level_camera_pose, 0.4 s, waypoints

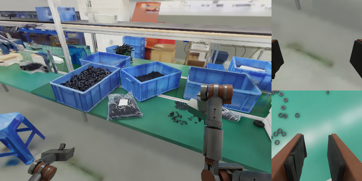R 368 509 510, 38 87 32, 64 0 -77, 23. L -458 793 523, -1 67 74, 100 0 1, 72. Base. Camera 633, 0 53 85, 100 0 0
R592627378538587532564500423023 L386698381499567574600500501072 B500500500

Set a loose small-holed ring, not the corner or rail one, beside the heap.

R592627378538587532564500423022 B519502523
